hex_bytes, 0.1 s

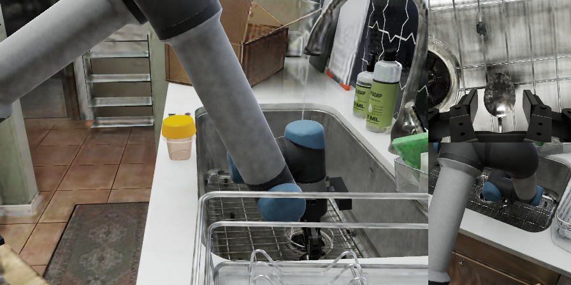R 217 592 746, 14 99 0, -5 0 -100, 47. Camera 648, 0 40 92, 100 0 0

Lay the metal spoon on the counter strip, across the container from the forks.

8008008007FE8007EAEB7
